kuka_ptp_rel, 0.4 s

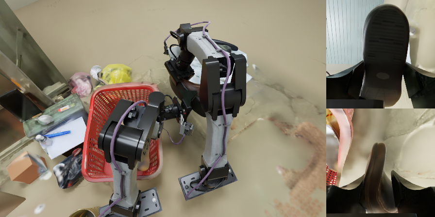R joints -9 120 101 -63 -14 -20, 403 -185 275, 17 21 -96, 22 -96 -17, 42. L joints -35 117 40 66 58 87, 294 -205 289, -5 -99 -10, -20 11 -97, 74. Camera -18 35 895, 46 -16 -88, -33 -95 0

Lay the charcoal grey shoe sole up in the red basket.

R: PTP_REL {A1 -0.02, A2 -0.16, A3 -0.25, A4 0.15, A5 -0.40, A6 0.55}
R: GRIP(0.0)
L: PTP_REL {A1 0.01, A2 0.49, A3 -0.02, A4 0.66, A5 0.14, A6 -0.24}
L: GRIP(33.4)
